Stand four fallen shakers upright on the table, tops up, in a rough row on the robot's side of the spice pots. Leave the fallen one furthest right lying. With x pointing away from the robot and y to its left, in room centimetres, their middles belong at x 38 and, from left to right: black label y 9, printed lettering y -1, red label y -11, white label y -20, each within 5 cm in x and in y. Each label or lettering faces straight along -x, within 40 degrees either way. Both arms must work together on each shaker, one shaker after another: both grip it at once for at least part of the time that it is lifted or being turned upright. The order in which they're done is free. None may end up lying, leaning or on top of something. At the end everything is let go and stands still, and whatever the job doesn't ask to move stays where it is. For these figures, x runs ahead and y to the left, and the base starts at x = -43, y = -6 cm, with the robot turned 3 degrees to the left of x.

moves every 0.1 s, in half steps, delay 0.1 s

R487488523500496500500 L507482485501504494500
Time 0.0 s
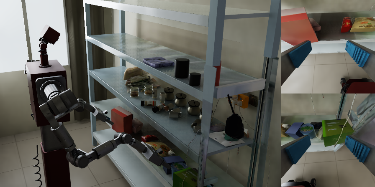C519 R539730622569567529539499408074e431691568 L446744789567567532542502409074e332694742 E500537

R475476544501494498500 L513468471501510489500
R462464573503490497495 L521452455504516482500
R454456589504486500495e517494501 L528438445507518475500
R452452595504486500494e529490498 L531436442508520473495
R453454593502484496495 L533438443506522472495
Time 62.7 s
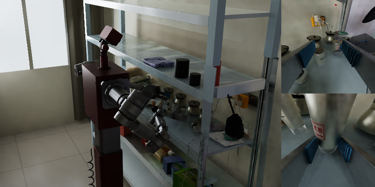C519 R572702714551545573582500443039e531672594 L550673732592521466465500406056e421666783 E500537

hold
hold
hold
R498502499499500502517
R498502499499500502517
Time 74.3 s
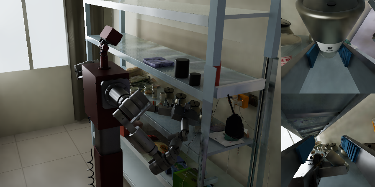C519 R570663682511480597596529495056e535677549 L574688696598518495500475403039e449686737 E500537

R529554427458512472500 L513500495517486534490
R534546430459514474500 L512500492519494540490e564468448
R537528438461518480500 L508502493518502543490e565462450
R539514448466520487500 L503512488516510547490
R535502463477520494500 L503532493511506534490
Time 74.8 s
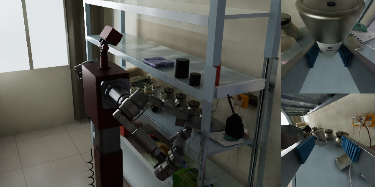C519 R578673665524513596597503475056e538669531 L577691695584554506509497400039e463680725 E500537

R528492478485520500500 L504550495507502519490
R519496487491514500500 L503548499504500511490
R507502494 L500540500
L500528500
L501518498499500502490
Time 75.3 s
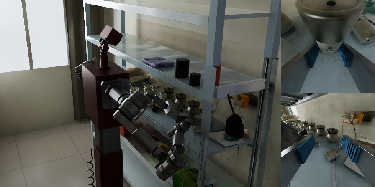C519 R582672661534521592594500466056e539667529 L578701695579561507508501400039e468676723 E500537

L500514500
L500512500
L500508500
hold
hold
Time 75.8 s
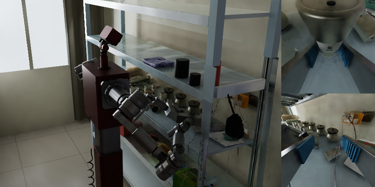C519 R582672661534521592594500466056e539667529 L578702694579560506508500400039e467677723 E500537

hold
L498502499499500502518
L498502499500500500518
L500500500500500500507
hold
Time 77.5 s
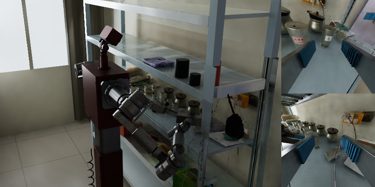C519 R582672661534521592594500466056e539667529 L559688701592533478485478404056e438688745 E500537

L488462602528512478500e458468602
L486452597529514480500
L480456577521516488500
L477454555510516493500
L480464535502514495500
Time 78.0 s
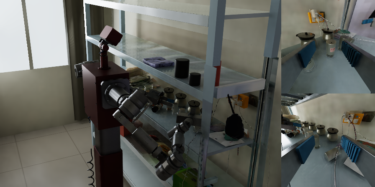C519 R582672661534521592594500466056e539667529 L554676722592524470469500405056e428677771 E500537

L484476526500510496500
L492488512
L500496504
hold
hold
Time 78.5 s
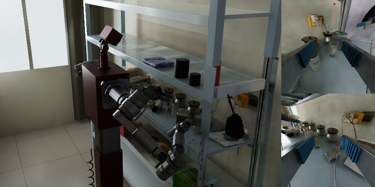C519 R582672661534521592594500466056e539667529 L553673726592522466465501406056e426670779 E500537

hold
hold
hold
hold
hold
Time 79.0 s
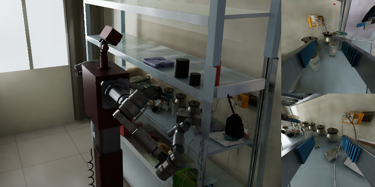C519 R582672661534521592594500466056e539667529 L553673726592522466465501406056e426670780 E500537

hold
hold
hold
hold
hold
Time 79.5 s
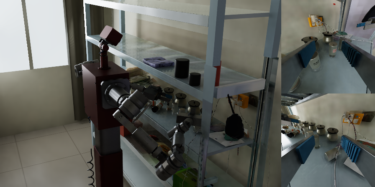C519 R582672661534521592594500466056e539667529 L553673726592522466465501406056e426670780 E500537

hold
hold
hold
hold
hold
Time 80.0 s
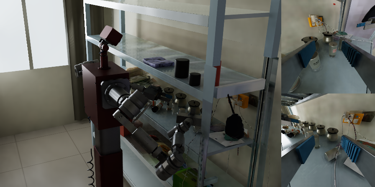C519 R582672661534521592594500466056e539667529 L553673726592522466465501406056e426670780 E500537

done
